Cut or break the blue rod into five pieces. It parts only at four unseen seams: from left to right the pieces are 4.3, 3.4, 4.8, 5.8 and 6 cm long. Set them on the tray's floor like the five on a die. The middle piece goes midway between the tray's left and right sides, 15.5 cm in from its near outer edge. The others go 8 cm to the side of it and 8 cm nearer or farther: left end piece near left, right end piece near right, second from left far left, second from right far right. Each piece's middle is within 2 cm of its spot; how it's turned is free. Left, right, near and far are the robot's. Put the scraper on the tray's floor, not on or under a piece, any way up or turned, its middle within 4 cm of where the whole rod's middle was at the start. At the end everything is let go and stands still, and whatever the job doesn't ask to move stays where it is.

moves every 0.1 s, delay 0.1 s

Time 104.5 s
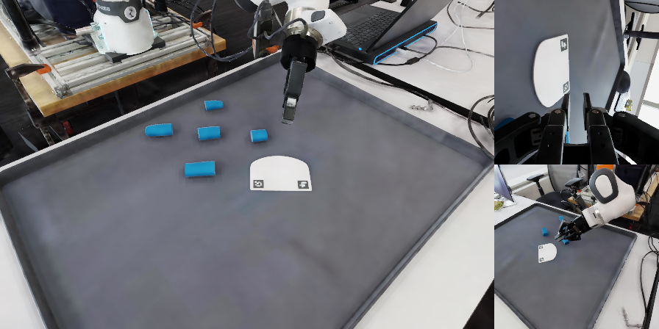C546 R521599374481551416499415448017e465470449

R486491508502501503500
R488490507502501503500
R490490506
R493491504
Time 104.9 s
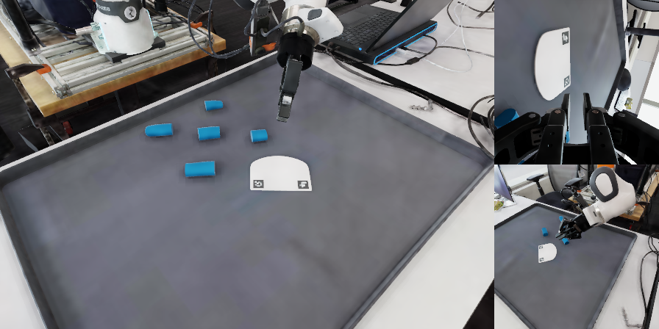C546 R519598375479552417500415447017e463468450

R496494502
R498498500
R499501499
R500503498
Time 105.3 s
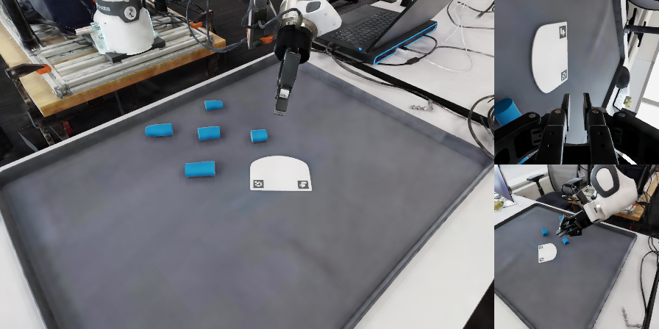C546 R517595376479552417501416446017e461466451

R501503498
R502503499
R502503499
R502503499
R502503499
R502503499
R502502499
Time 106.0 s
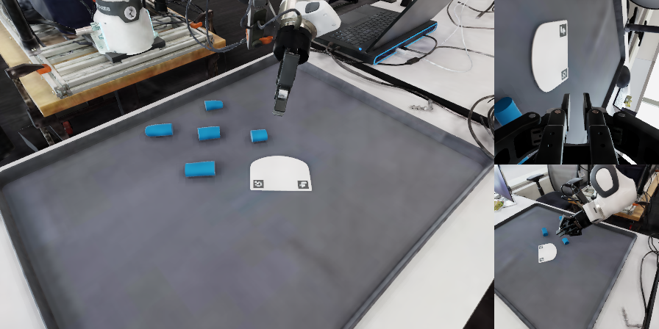C546 R517596376478552418501416446017e461466451

R503501499
R503500498
R503500498
R503500499
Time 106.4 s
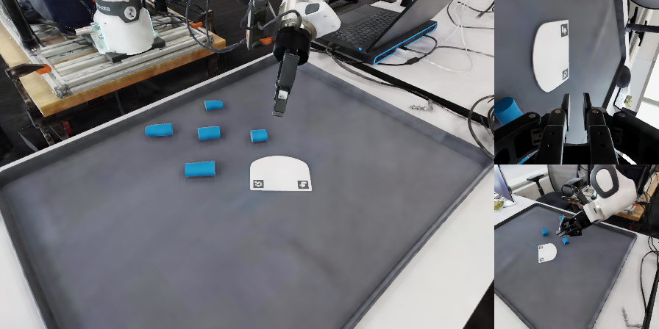C546 R517596376478552418501416446017e462466451

hold
hold
hold
hold
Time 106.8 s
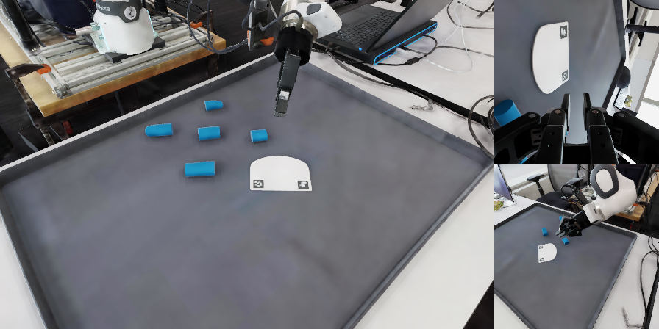C546 R517596376478552418501416446017e462467450

hold
hold
hold
hold
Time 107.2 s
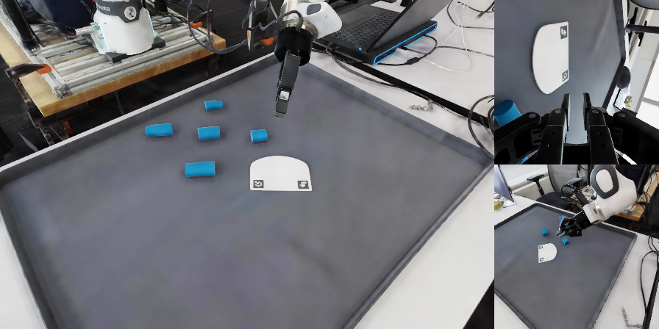C546 R517596376478552418501416446017e462467450

hold
hold
hold
hold
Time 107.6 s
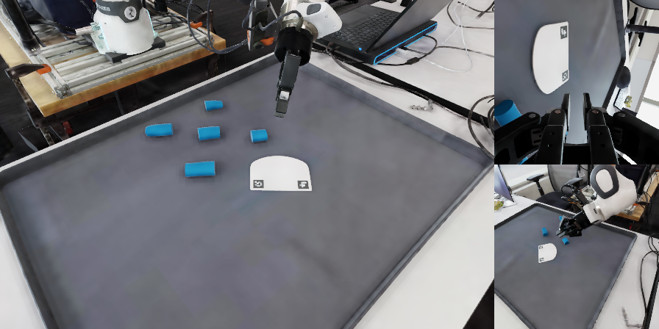C546 R517596376478552418501416446017e462467450

hold
hold
hold
hold
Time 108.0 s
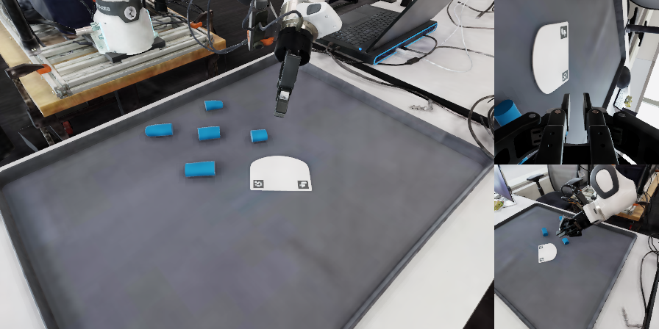C546 R517596376478552418501416446017e462467450

done
